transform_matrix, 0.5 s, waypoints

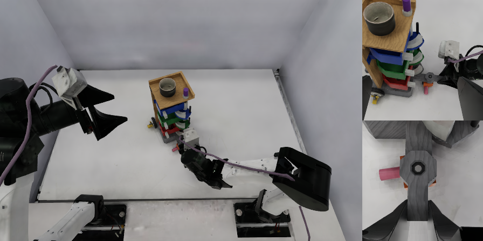R 234 -23 56, 80 34 -49, 39 -92 0, 16. L 193 163 431, 53 -84 -16, -85 -53 -1, 78. Camera -109 9 852, 53 -2 -85, -2 -100 1
right matrix: 0.451 0.390 0.803 0.234 0.195 -0.921 0.338 -0.023 0.871 0.005 -0.491 0.056; gripper: 0.016
left matrix: 0.075 -0.847 0.525 0.193 -0.143 -0.531 -0.835 0.163 0.987 -0.013 -0.161 0.431; gripper: 0.078

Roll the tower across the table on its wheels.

right matrix: 0.453 0.382 0.805 0.210 0.213 -0.924 0.318 -0.038 0.866 0.027 -0.500 0.053; gripper: 0.000
left matrix: 0.074 -0.846 0.528 0.193 -0.143 -0.533 -0.834 0.163 0.987 -0.014 -0.160 0.431
